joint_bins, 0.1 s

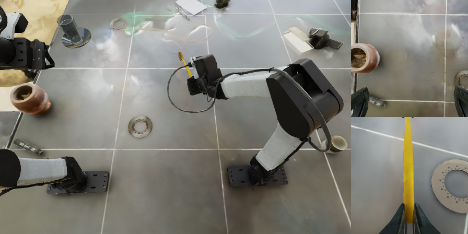R joints 30 99 48 4 7 10, 380 -116 64, 65 23 -73, 31 -95 -2, 11. L joints 13 76 97 -85 5 12, 267 357 316, 45 2 -89, 0 -100 -2, 98. Camera -111 -19 708, 46 -2 -89, -4 -100 0

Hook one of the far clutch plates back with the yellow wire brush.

134 139 142 121 136 138 9 128 128 128 128 128 128 255
